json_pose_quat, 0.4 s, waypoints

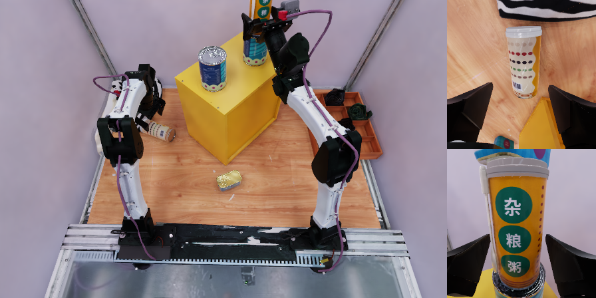R 553 -75 518, 79 34 50, 39 -92 1, 88. L 451 340 121, 14 31 -94, 91 -42 0, 88. Camera -176 7 939, 51 3 -86, 2 -100 -2
{"right": {"position": [0.553, -0.075, 0.518], "rotation": [0.173, -0.487, -0.103, -0.850], "gripper": 0.088}, "left": {"position": [0.451, 0.340, 0.121], "rotation": [0.094, -0.829, -0.531, -0.146], "gripper": 0.088}}

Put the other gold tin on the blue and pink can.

{"right": {"position": [0.530, -0.083, 0.459], "rotation": [0.165, -0.559, -0.122, -0.803]}, "left": {"position": [0.452, 0.332, 0.101], "rotation": [0.095, -0.818, -0.549, -0.142], "gripper": 0.089}}
